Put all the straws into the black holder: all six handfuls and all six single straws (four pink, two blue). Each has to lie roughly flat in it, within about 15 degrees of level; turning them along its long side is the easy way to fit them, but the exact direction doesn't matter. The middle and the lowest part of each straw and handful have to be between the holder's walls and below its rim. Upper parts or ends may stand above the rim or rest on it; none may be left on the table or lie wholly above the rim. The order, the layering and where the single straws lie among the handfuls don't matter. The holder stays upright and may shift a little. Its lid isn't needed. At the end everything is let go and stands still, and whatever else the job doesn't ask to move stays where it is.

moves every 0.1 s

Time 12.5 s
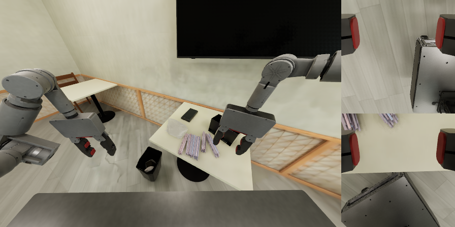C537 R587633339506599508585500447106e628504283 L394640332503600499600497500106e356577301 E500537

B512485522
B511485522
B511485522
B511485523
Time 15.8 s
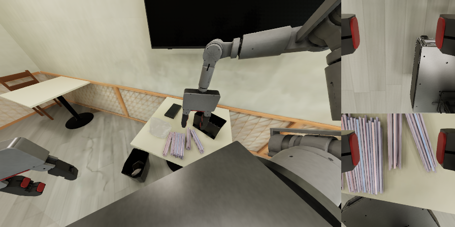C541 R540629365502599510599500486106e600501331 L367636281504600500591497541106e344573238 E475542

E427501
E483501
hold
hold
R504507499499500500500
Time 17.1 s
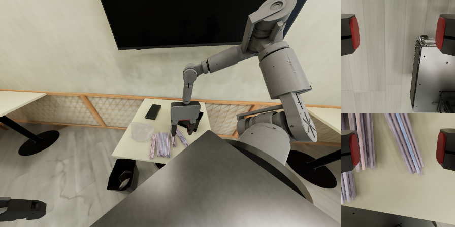C541 R524655365500600501599500511106e584510359 L362636245503600501578497562106e350573197 E462542

R505510498
R503504499
hold
hold
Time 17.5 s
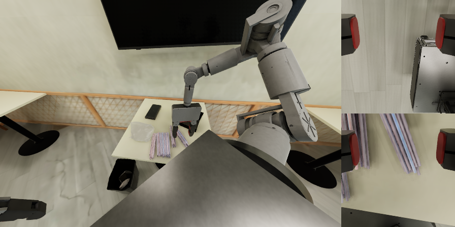C541 R526657364500600500599500511106e584510360 L362636245503600501578497562106e350573197 E462542

hold
R501500491
R501500482
R502500470
R503500461
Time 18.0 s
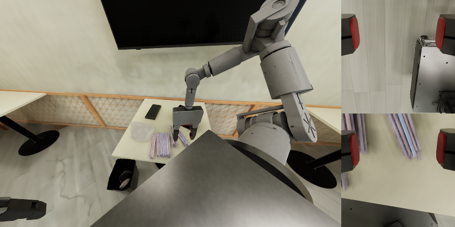C541 R527657354500600500600500510106e584508358 L362636245503600501578497562106e350573197 E462542

R503506462
R503511464
R502519478
R500526491500499500500
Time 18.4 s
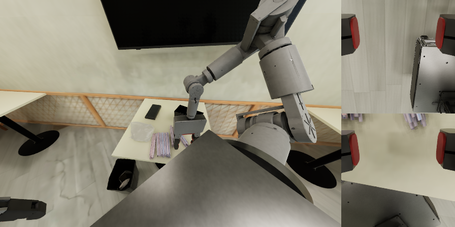C541 R528663342499600500599501511106e578506356 L362636245503600501578497562106e350573197 E462542

R500528497
R500527499
R501518501
R500510503
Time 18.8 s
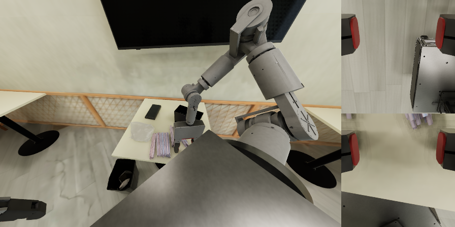C541 R528673341500600500599500511106e571510359 L362636245503600501578497562106e350573197 E462542

R499505507
R499502510
R499500513
R499500514
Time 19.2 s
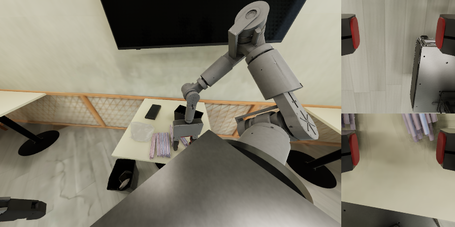C541 R527673347500600501599500512106e572511360 L362636245503600501578497562106e350573197 E462542

R499501517500497500500
R499501519500495500500
R498500522500494500500
R498500523499492500500
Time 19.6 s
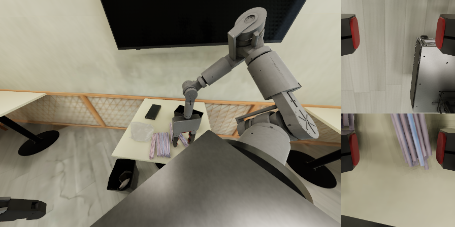C541 R526673356500600501598500520106e576515363 L362636245503600501578497562106e350573197 E462542

R498500523499490499500
R497500522500489499500
R496501521500489500500
R497501521500490500500
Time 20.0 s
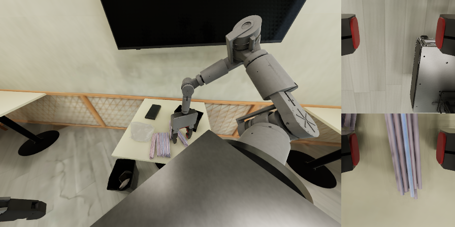C541 R524673366500600501593500536106e578519366 L362636245503600501578497562106e350573197 E462542

R497500517500491500500
R496500514500491500500
R498500509500493500500
R499500506500495500500
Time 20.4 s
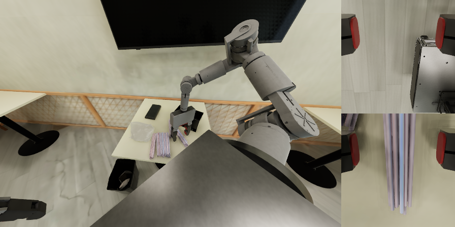C541 R523673371500600501588500547106e578521367 L362636245503600501578497562106e350573197 E462542

R499500503500497500500
hold
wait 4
R501500500
R502500501500501500500
